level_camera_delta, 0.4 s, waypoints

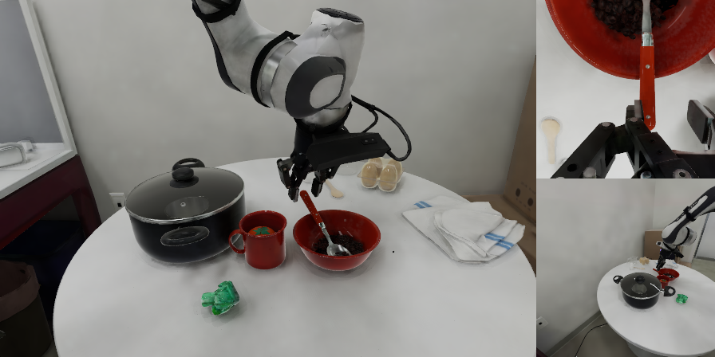R 54 325 627, -14 96 25, -92 -3 -40, 42. Camera 429, -3 42 91, 100 6 0

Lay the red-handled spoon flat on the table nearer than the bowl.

R507523515502499498499
